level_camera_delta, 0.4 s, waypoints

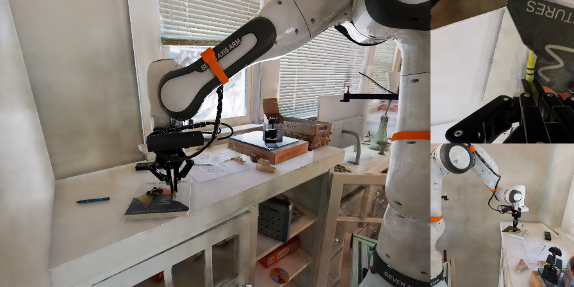R -128 298 550, 0 100 -1, -95 0 -31, 7. Camera 332, -1 29 96, 100 2 0

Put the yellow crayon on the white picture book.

R499503501501501500493
